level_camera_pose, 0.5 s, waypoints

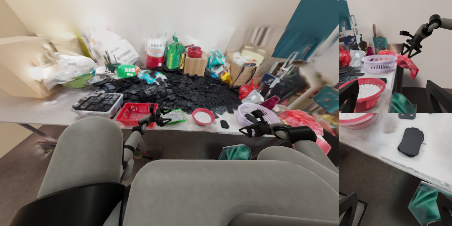R 494 507 354, -22 78 59, 94 0 35, 89. L 3 459 426, 96 -28 -1, -1 1 -100, 78. Base. Camera 677, 0 72 70, 100 0 0
R624627338478578559594500535089 L501615357596472499499501400078 B500500500

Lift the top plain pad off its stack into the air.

L501615357596472499499500400077 B524502500
